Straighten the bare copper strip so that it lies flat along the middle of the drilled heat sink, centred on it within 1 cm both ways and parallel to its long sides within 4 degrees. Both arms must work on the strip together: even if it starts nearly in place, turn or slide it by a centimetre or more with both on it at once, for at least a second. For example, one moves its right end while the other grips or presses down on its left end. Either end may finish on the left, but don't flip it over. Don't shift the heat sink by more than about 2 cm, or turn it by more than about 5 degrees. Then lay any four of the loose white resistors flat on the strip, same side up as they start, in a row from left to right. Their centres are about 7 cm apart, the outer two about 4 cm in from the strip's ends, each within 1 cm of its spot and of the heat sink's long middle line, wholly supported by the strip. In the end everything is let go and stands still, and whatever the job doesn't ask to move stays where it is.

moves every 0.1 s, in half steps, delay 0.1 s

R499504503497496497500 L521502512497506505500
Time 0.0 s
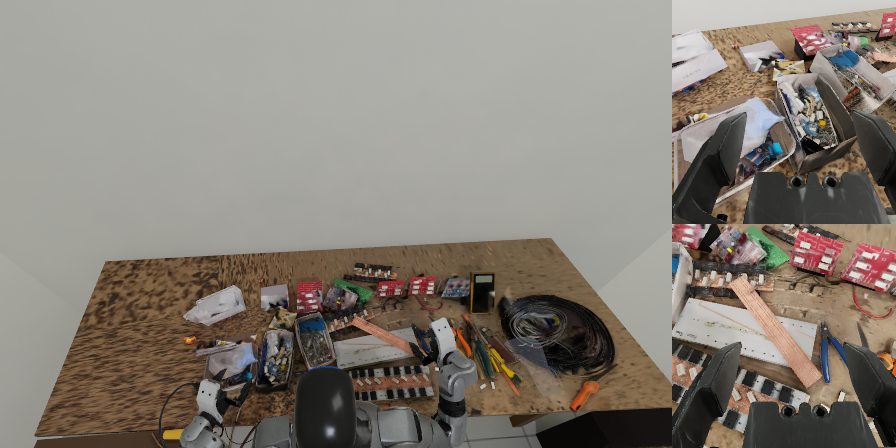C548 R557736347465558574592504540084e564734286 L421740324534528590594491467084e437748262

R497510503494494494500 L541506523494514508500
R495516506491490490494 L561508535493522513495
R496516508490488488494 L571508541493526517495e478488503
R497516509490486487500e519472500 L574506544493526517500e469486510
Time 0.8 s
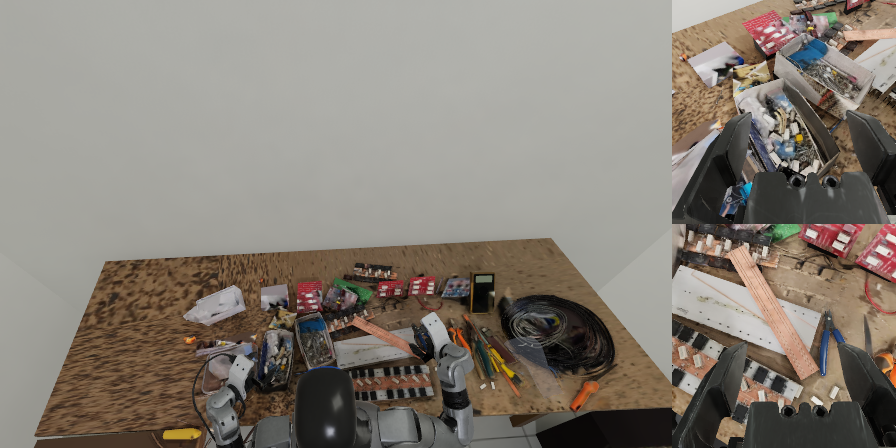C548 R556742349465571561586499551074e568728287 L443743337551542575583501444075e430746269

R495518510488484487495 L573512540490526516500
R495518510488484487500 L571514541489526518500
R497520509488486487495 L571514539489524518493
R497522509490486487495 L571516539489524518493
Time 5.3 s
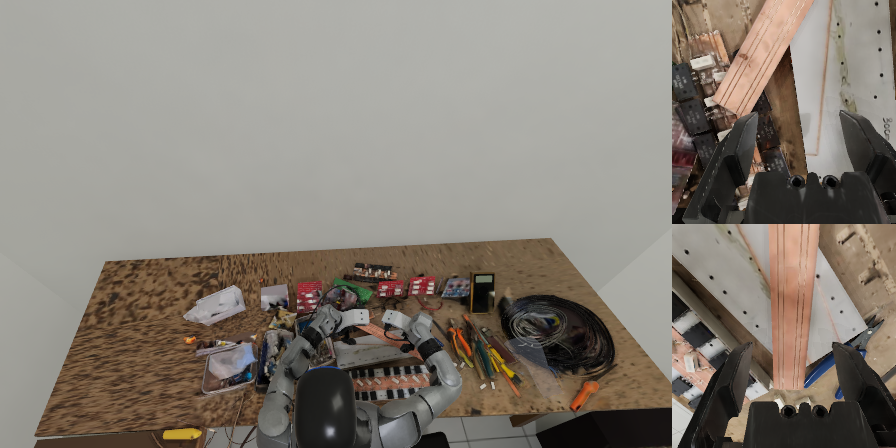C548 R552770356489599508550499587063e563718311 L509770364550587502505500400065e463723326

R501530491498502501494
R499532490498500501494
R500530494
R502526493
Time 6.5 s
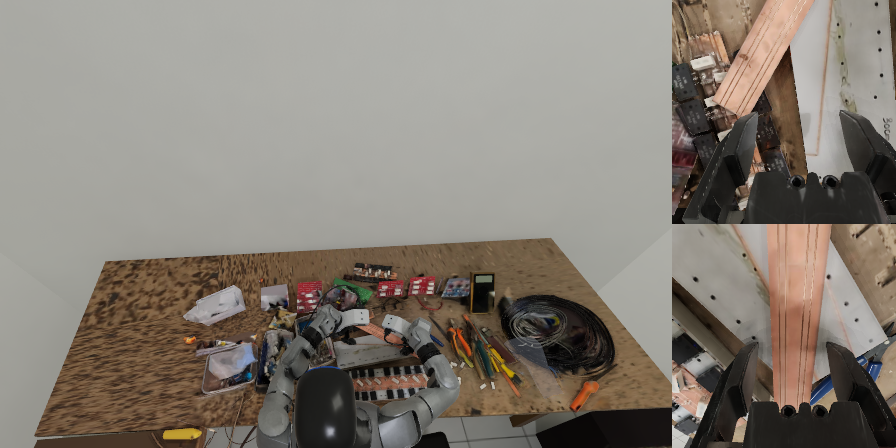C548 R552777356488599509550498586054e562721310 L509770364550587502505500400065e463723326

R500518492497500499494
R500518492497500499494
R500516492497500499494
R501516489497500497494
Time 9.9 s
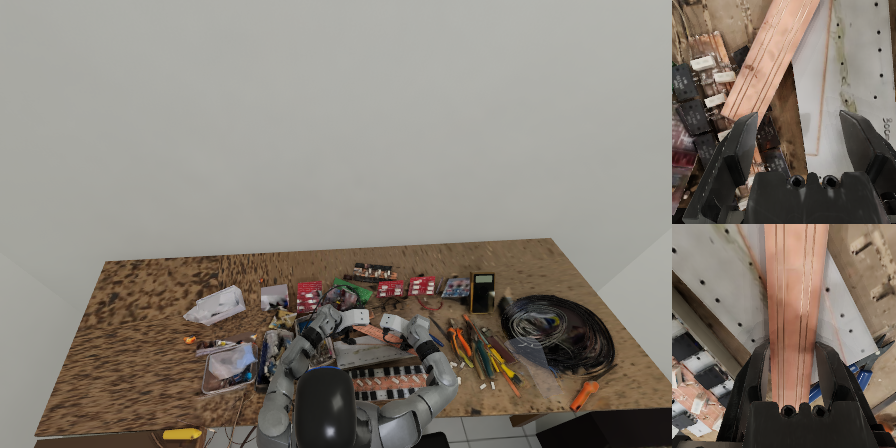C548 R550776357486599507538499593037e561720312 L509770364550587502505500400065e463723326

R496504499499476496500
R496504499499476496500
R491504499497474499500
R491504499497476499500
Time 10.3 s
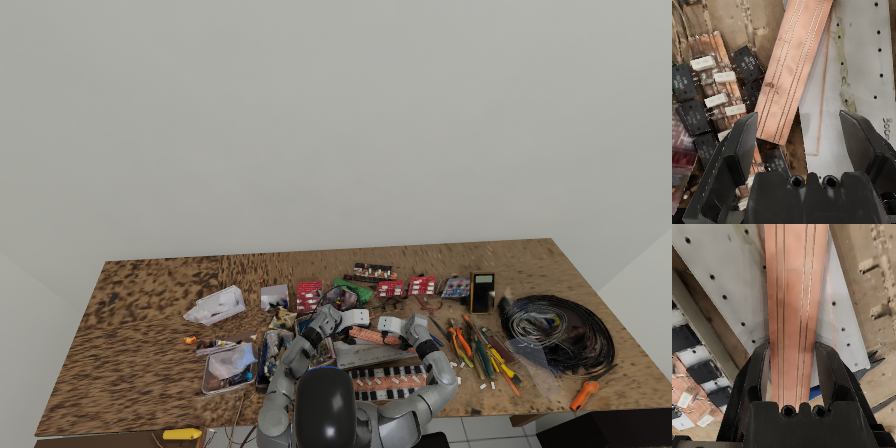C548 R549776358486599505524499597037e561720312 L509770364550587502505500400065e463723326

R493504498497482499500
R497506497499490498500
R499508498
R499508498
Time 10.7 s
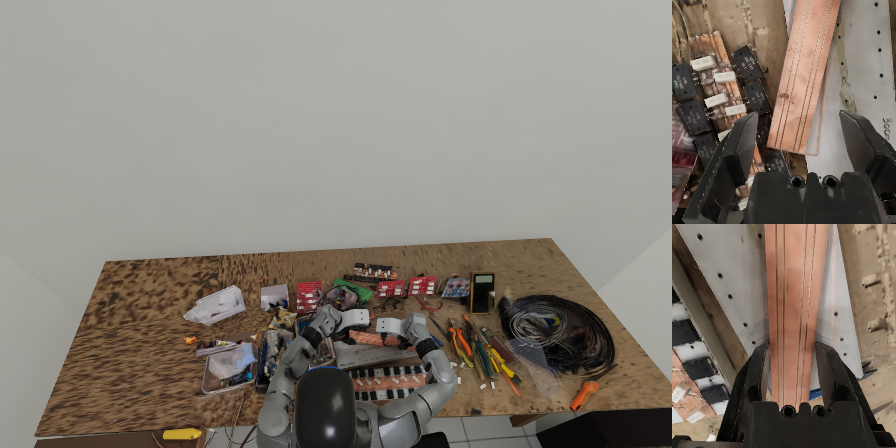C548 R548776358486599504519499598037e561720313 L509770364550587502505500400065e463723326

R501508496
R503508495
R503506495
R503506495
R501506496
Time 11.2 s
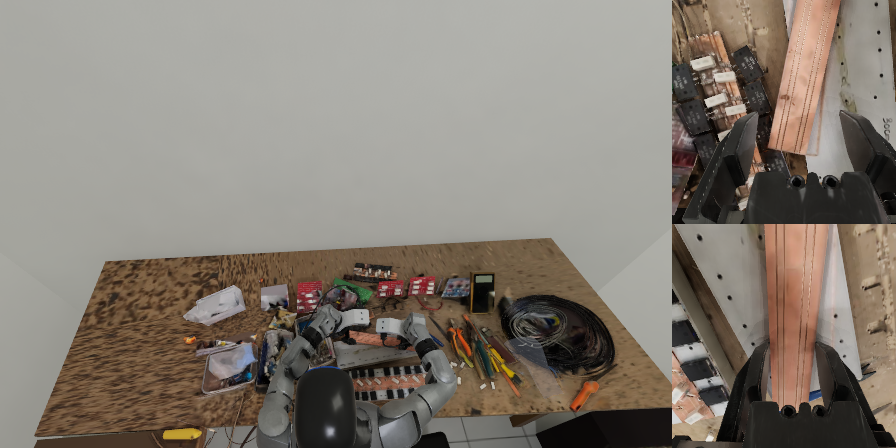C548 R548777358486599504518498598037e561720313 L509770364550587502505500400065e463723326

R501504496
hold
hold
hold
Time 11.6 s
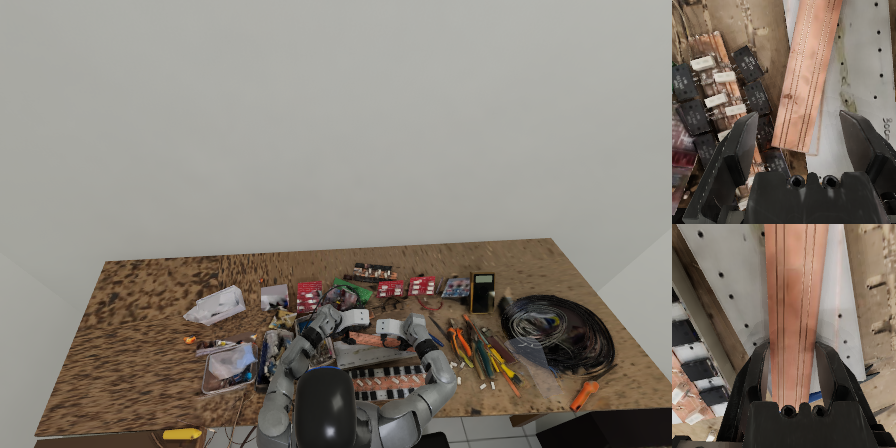C548 R548777357486599504518499598037e561720313 L509770364550587502505500400065e463724326

hold
L503508497500502500500
L506518492500504500500
L502528493500504500495
L500532494500502500495
L497530497501502502494
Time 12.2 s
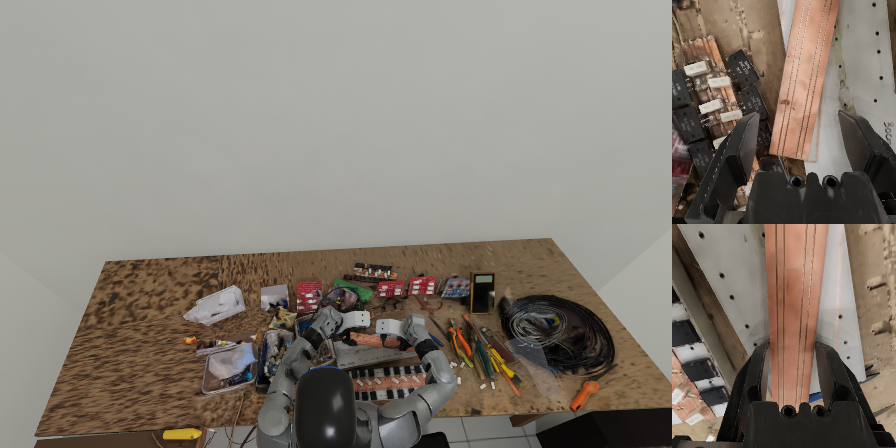C548 R548777357486599504518499598037e561720313 L510773364551586501502500400061e464724325

L497526497
L497524497
L495518497
L495516497
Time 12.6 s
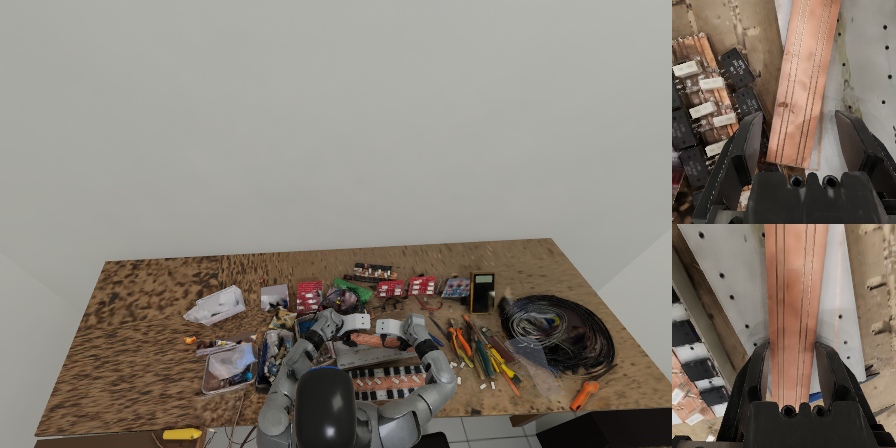C548 R548777357486599504518499598037e561720313 L511776363551586501502501400058e466725325

L495518497
L495520497
L497520497
L495516497
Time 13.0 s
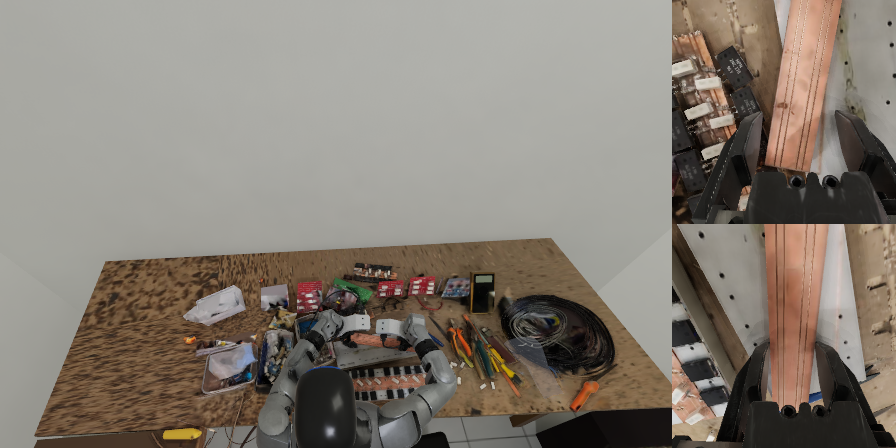C548 R548777357486599504518499598037e561720313 L511777363551586501501501400058e467725324

L494516495497498503495
L492516496497498503495
L491516497497496503494
L491516497499496504494
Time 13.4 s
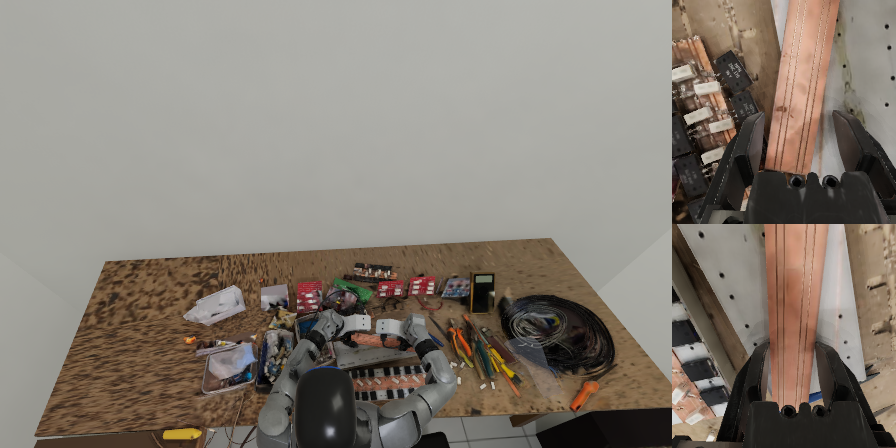C548 R548777357486599504518499598037e561720313 L511777363552586500500501400053e468725324

L491516497499496504494
L492516496497498503494
L491516497497498505494
L485514500497496505494
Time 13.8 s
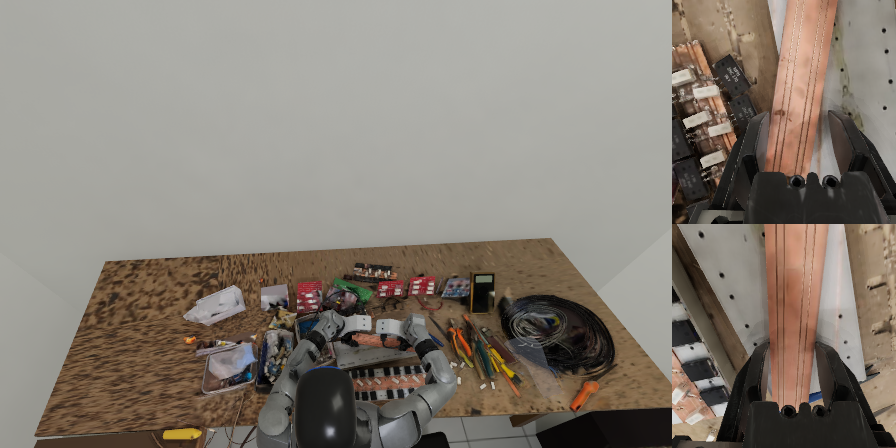C548 R548777357486599503518499598037e561720313 L512777363552586500499500400045e468725324

L491514499499496504494
L489514499499496504494
L489514497499496504494
L489514497499496503494
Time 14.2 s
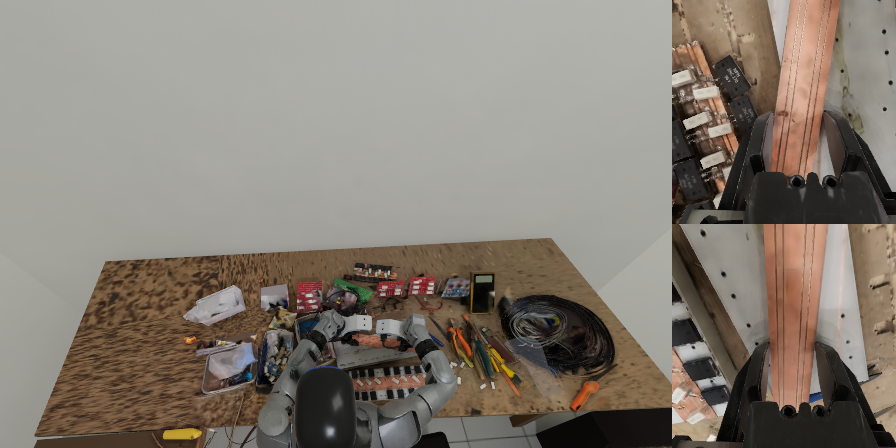C548 R548777357487599503518500598037e561720313 L512777363552585501499501400039e468725324

L489514497497496503495
L489514499497496503495
L489514499497496505507
L491514497
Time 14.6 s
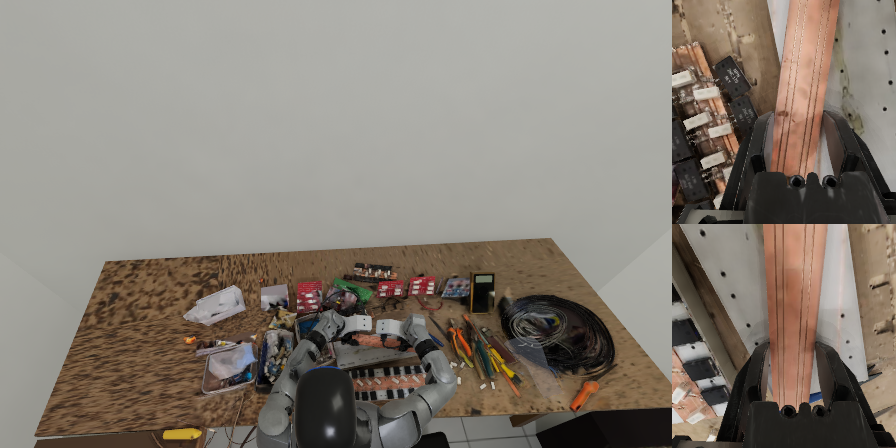C548 R548777357487599503518499598037e561720313 L512777363552585500499501400039e468725324

L489514497
L489514497
L489514497
L489514497
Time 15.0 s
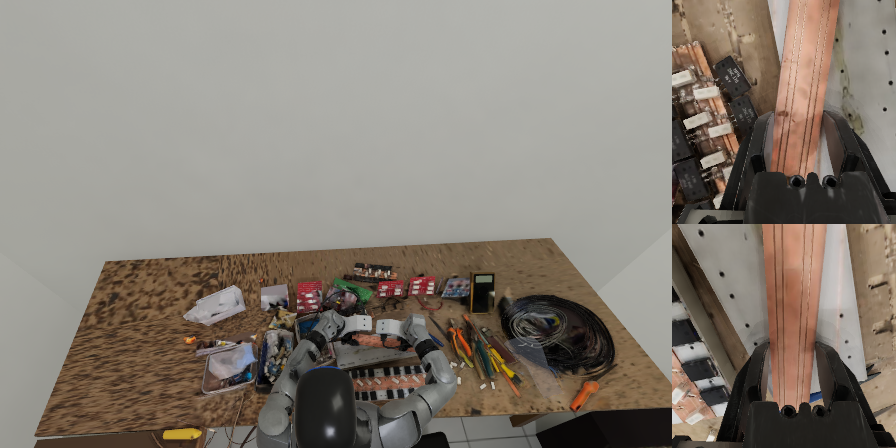C548 R548777357487599503518499598037e561720313 L512777363552585501499501400039e468725324

L489514497
L489514497
L489514497
L489514497
L489514497
L489514497
L491514497
R500496500 L496502499
R500492500 L500488500
R500494500500498500500 L497490497497494503500
R498496501500496500500 L496492493
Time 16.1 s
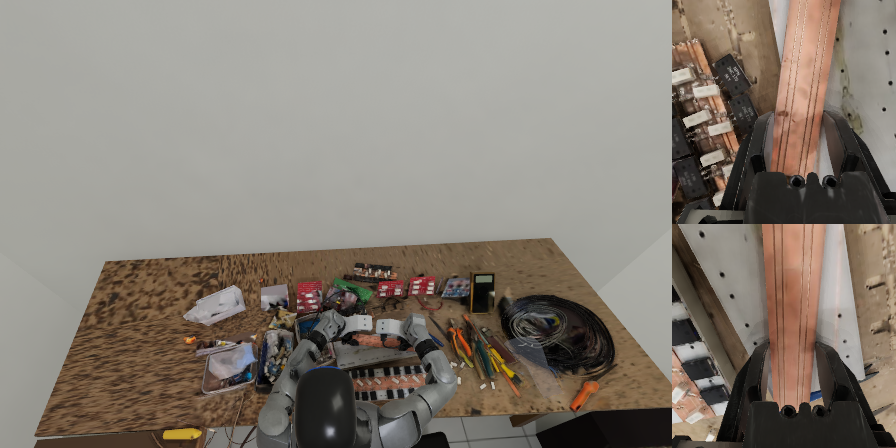C548 R548776357486599504517499599037e561720313 L512777363550587501502500400039e467726324

R496500501500490500500 L494494487500490500500
R494500500499484498500 L490494482502484499500
R492502500499478498500 L488494474500480500500
R491502499497474499500 L486492469499476498500
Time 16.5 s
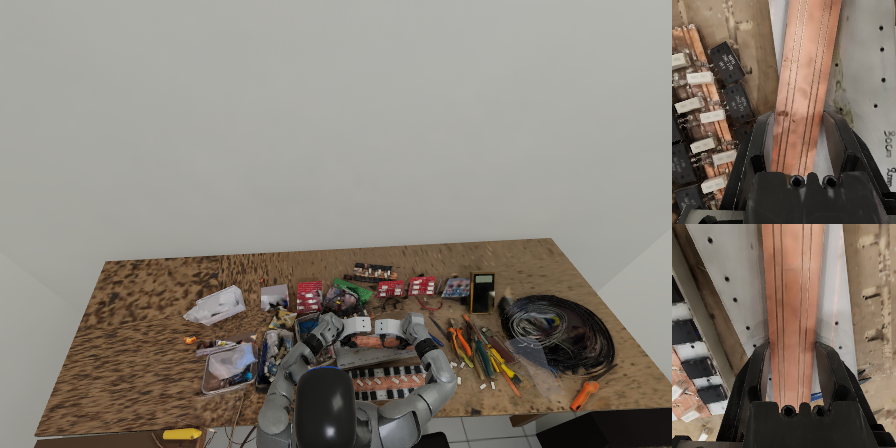C548 R546776358485599503507498600037e560719313 L509777359549587506511501401039e460730323

R489502499497474499500 L486494469497476499500
R489502499497476499500 L487494473499478498500
R493504498499482498500 L490492480499482498500
R496504499499486498500 L492494482499486498500
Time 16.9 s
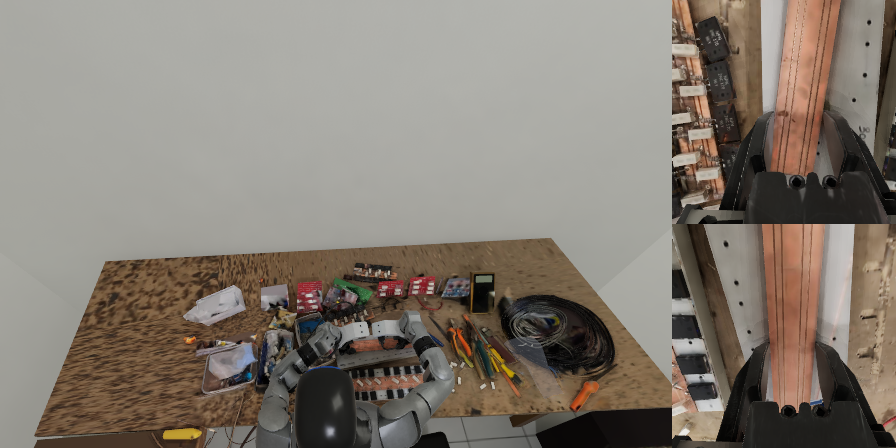C548 R544776358485599500494499600037e559719315 L507777355548587512523501403039e456735320

R496504499499488498500 L493494485499486498500
R496504499499488498500 L495494489499488498500
R497504499499490498500 L495494491499490498500
R497504499499492498500 L496494493499492498500
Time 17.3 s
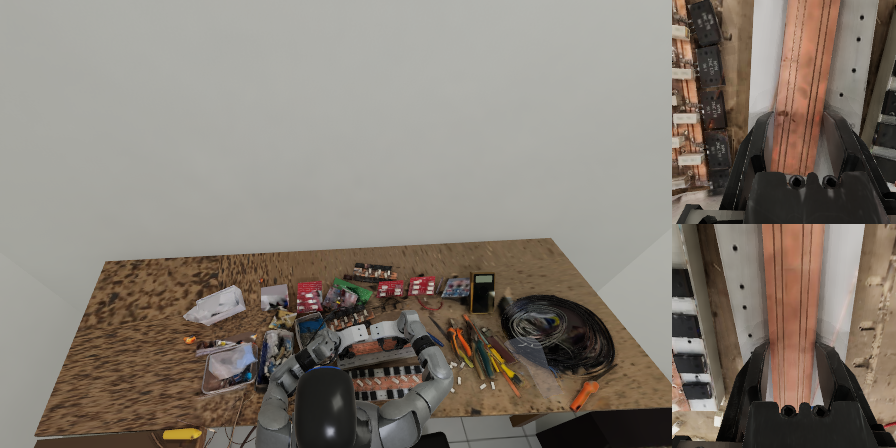C548 R543776358485599499489499599037e559719315 L506777353547587514529500404039e455737318

R497504499499492498500e498490507 L496494493499492498500
R499506498e500490506 L497496497
R503510495 L497500499
R503508495
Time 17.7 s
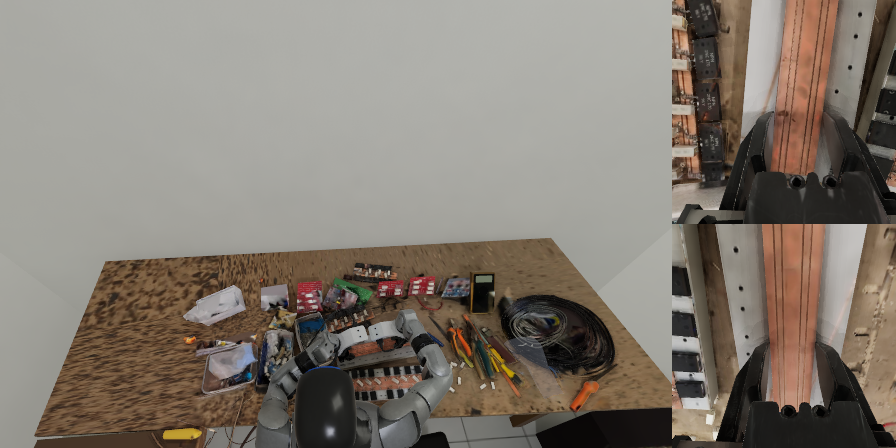C548 R542777358486599500484498599037e558718316 L506777352547587515531500405039e455738317

R503504497
R503504497
R503504497
R501502496
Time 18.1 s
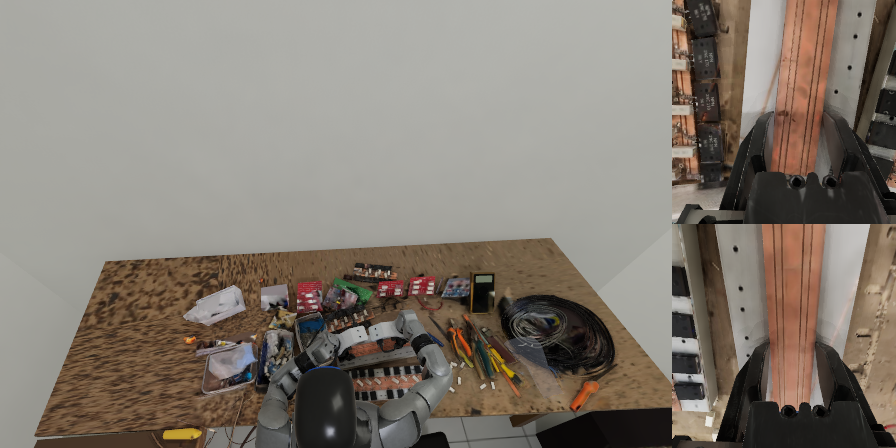C548 R542777358486599499484499599037e558718316 L506777351547587515531500405039e455739317

R501502497
hold
L499498503
L499498503
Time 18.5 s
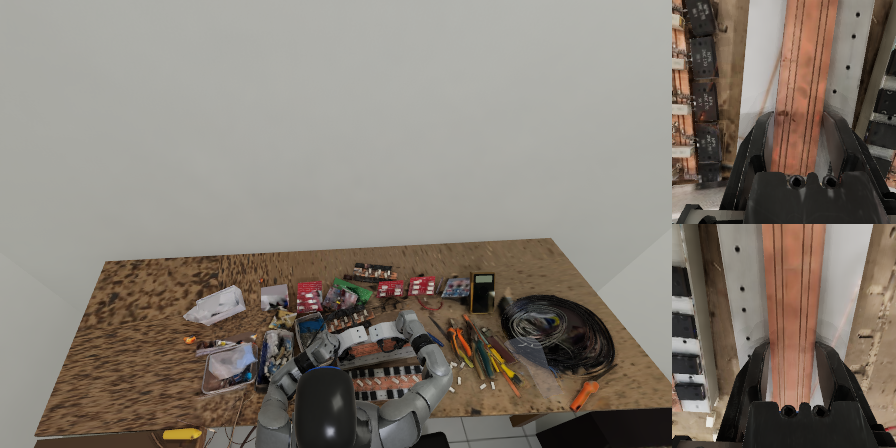C548 R542777358486599499484499599037e558718316 L506777351548587515532499405039e454739317

L499498503
L499498503
hold
R502500499500500500516 L499498503503500501516
R499500498500500500516 L499498503503500501516
R499500498500500500511 L504498499502502499510
L506498498
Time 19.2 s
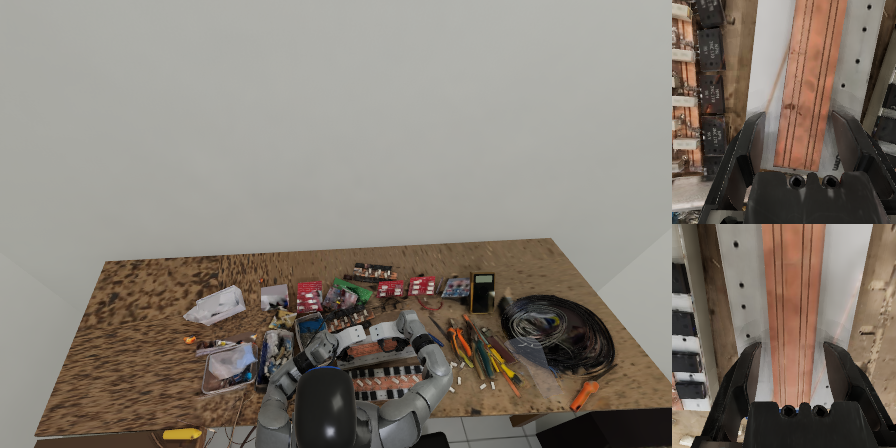C548 R543777358486599499485499599052e558718316 L504777352546587517533500406054e454739317

L508498498
L505500496
L503500497
R500476500 L504488499499500498500
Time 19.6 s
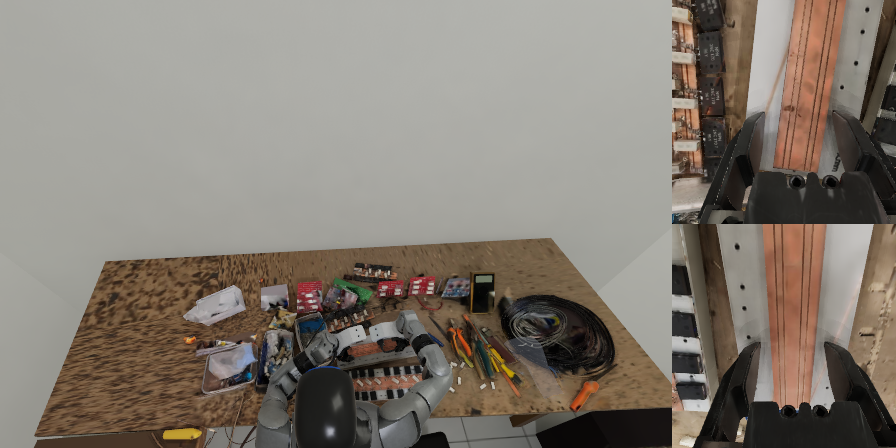C548 R543777358486599499485499599052e559717316 L505777352546587517533501405054e454738317

R500452500 L502474499
R520448483499510504487 L502452499500496494500
R537458470499522509487 L502434499501494491500
R530476474499520509492 L499450498501494491500
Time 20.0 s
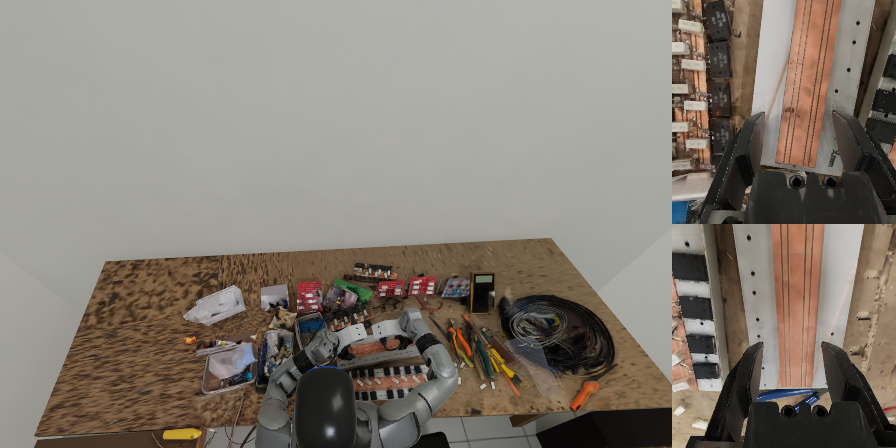C548 R548770355486599499492500600041e562714313 L506770352549585518533501406054e454737319

R529488472499520511485 L492450500502492493500
R542496466499524511485 L485446500501492491500
R549498464500528508492 L485444500500492492500
R544496465504528511500 L471448501501492489500
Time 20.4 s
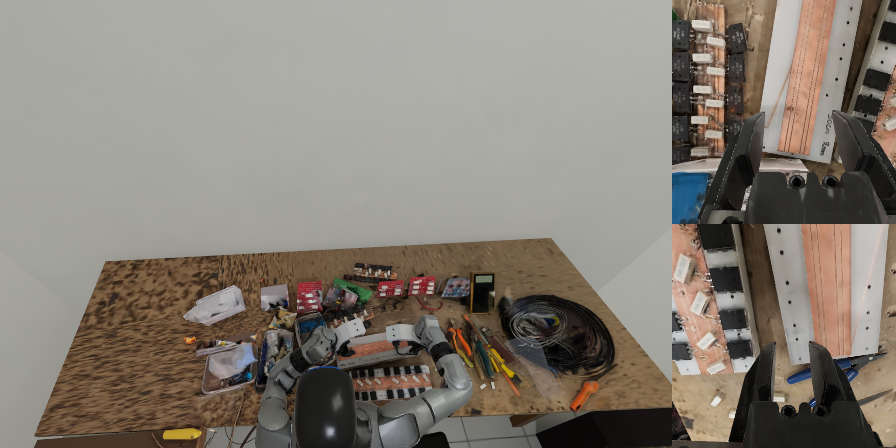C548 R557770347482598500509502600026e569711304 L504760352552583522537501407054e451734320

R547496462505532511500 L456452501502490487500
R542494468505528511500 L458458500505490488500
R537492470505526511500 L457466497504490486500
R545494463505530511500 L448472493502490485500
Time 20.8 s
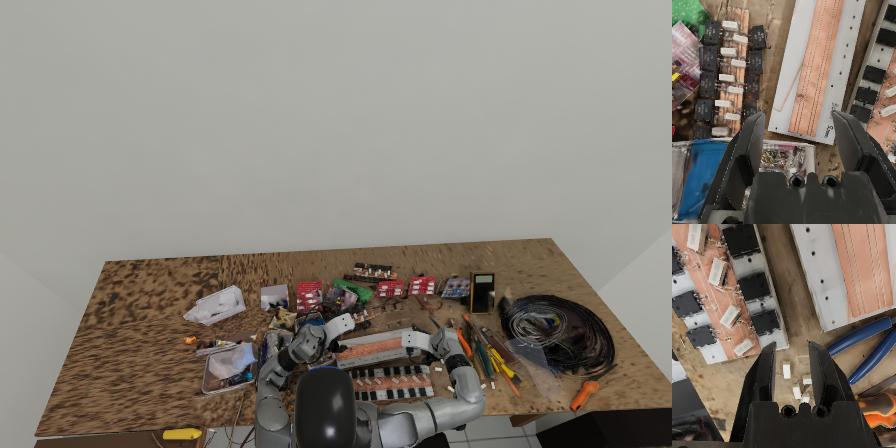C548 R564770341477597504523502597026e572707297 L497754353556579527541502409054e445733319

R544494465505528509500 L452478494500490487500
R542492468507530510500 L449476499502492487500
R546494465509532510500 L442476501504492486500
R540496467507528508500 L448480502504492486500
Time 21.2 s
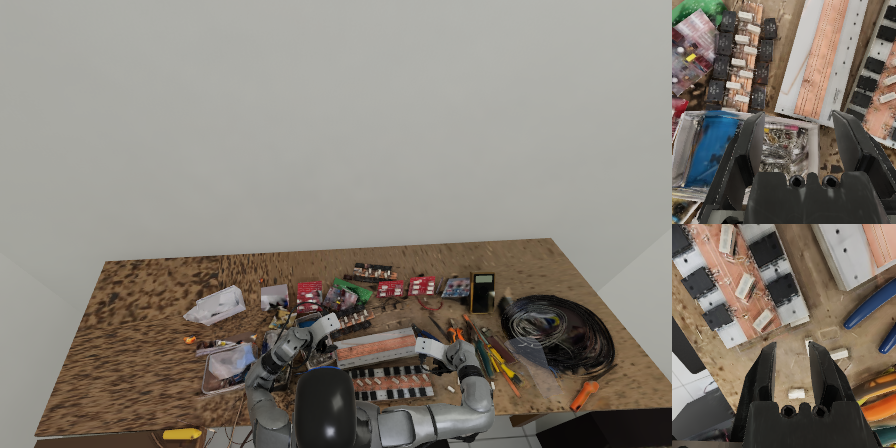C548 R573770332474596509541503591026e573703291 L487751353559575531547500412054e436732316

R535498477508524506500 L461480502505494488500e453490471
R533502477508522506500 L467482502503494491500e459486475
R535506472505522503500 L467486502501494491500
R529504478505518503500 L475490501501496489500
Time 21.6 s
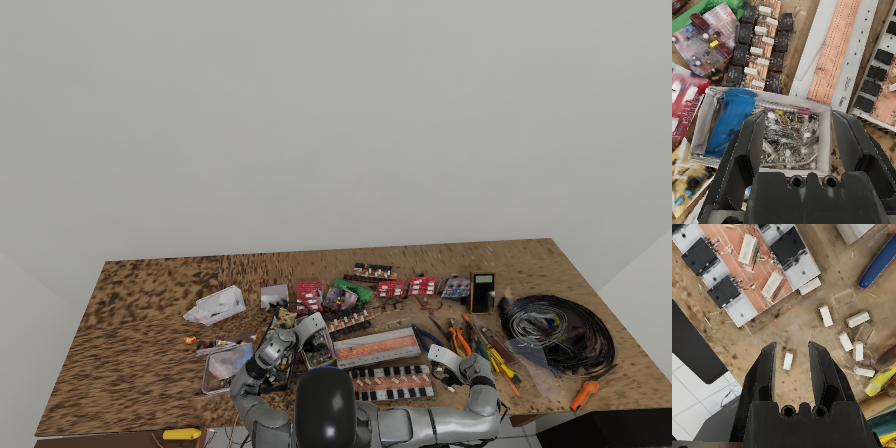C548 R579771326472595516554502584026e573701287 L480748353562571535549500413054e428731311

R526502483503514501500 L476492503502496493500
R524506482503512501500 L480492504500496494500
R522508483500512500500 L484494503
R516510483500510500500 L486496502
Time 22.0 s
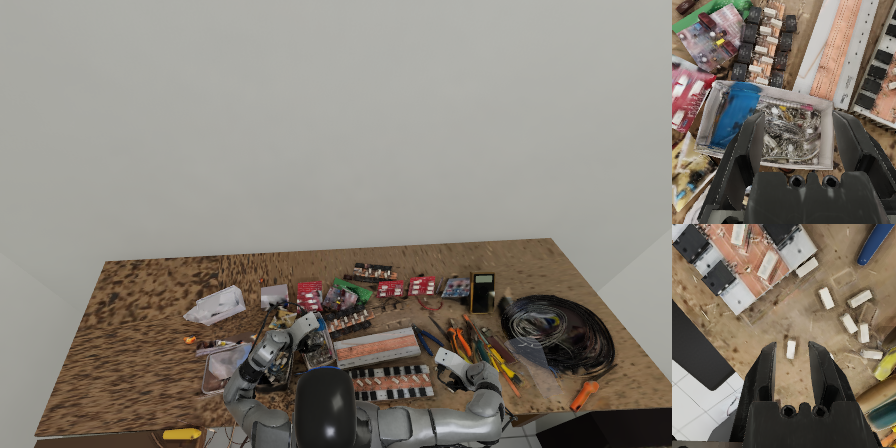C548 R581771324472594519558501581026e573701286 L478747353563569536550500413054e425730308

R514508485500508500500 L486498502
R514508485500508500500 L486498502499496498500
R515508487498508501500 L486498502e484488488
R514508485498508501500 L486498502499496496500e484488488
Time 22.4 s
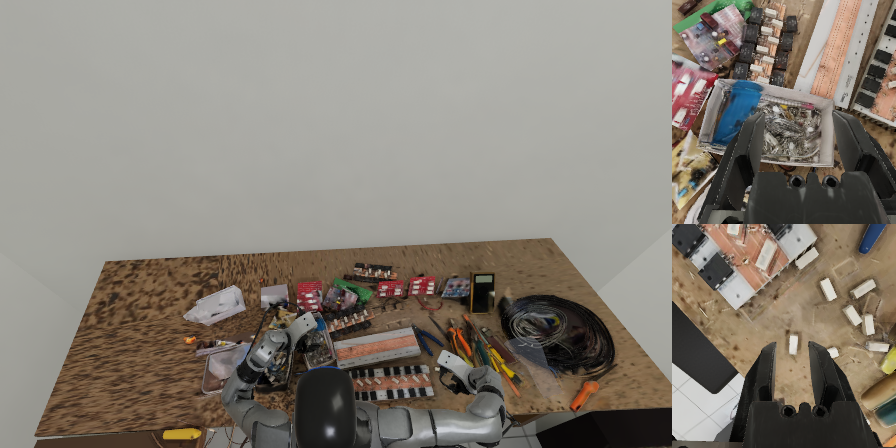C548 R582772323472594521561500579026e574701285 L476747353563568537550500413054e424729307

R514508485497506499500 L489498504
R511504488 L494500502
R509504489 L492502502
R507504489 L492502502
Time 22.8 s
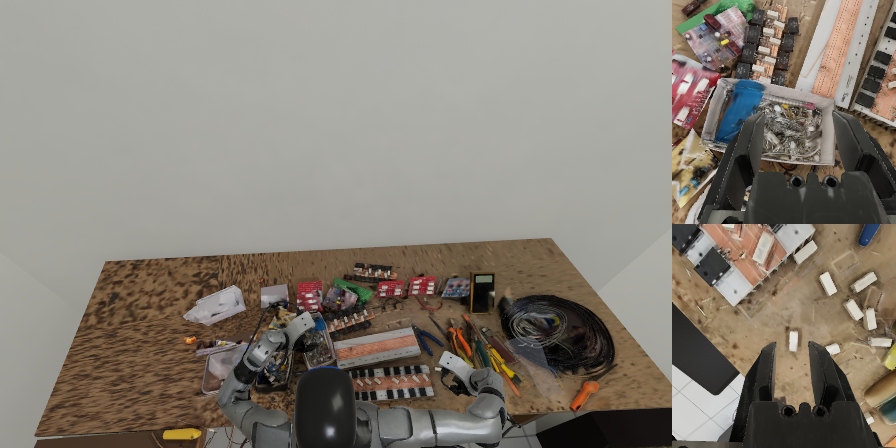C548 R583773323472594521562500579026e574702285 L476746353564567537550499413054e423729307

R507504489 L492502502
R507504489 L492502502
R506502494 L494502502
R505500496
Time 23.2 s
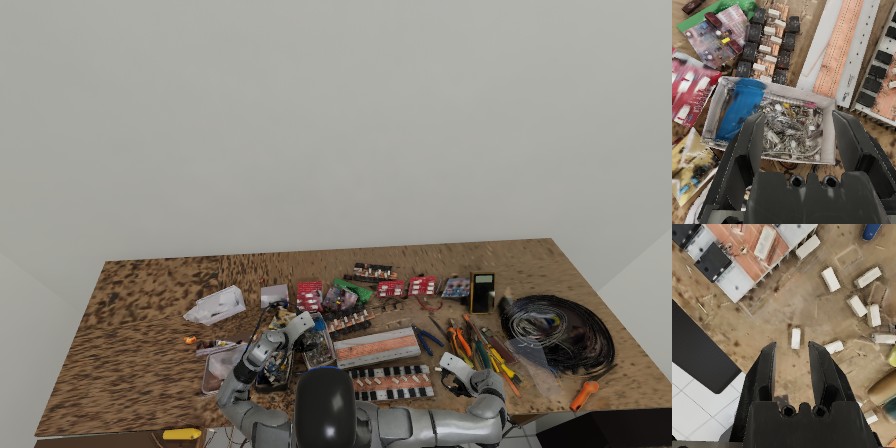C548 R584773322473594521562501578026e574702285 L475747353564568537551498414054e423728306

hold
hold
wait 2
R504514505
R507528508
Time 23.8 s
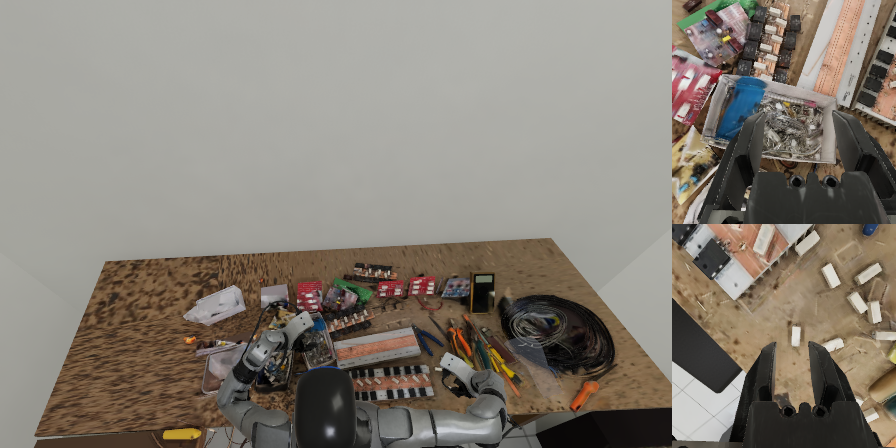C548 R584774322472594522563501577026e574703285 L475747353564567537551498414054e423728306

R509526508
R510524499
R506524498
R504524501
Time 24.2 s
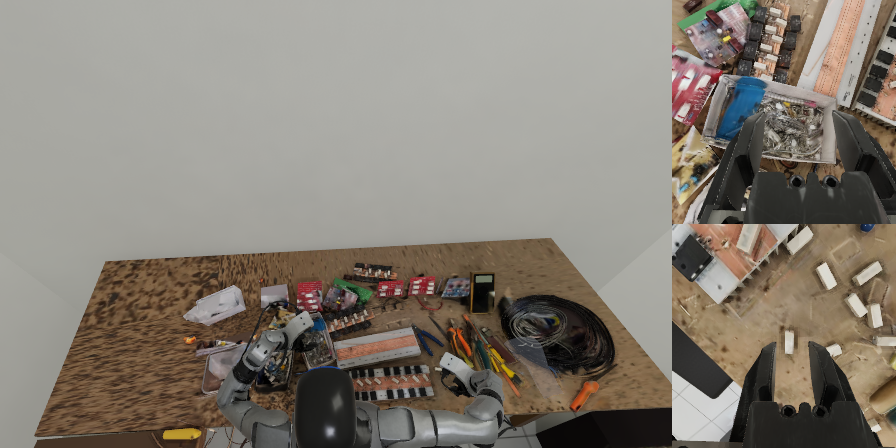C548 R584778323472594522563501577026e574708286 L475747353564567537551498414054e423728306

R504520499
R503516501
R500512500
R498512501
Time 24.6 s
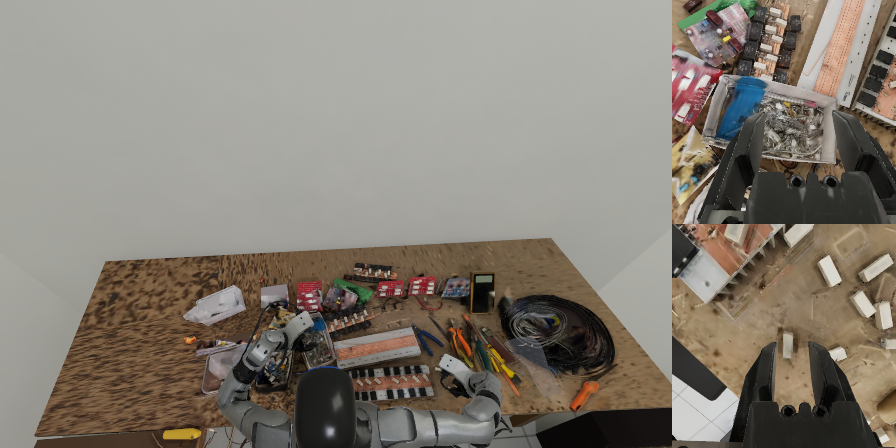C548 R585782323473594522564501577026e573712287 L475747353564567537551498414054e423728306

R497512499
R498516501
R500512500
R500506500500496500493
